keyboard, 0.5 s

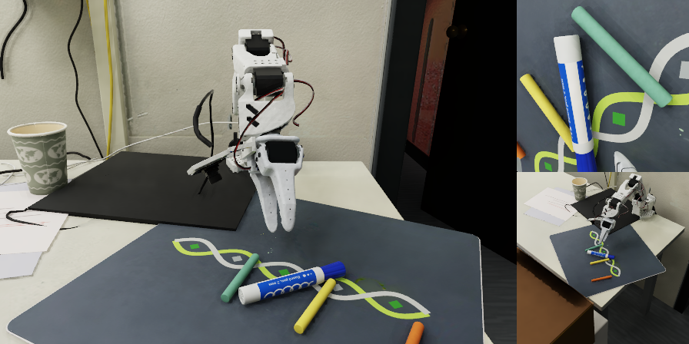R 23 200 380, 6 87 -49, -29 49 82, 38. Camera 265, 0 36 93, 100 -1 0

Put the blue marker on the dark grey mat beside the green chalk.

> d4 f9 s13 i1 q1 j1 x2
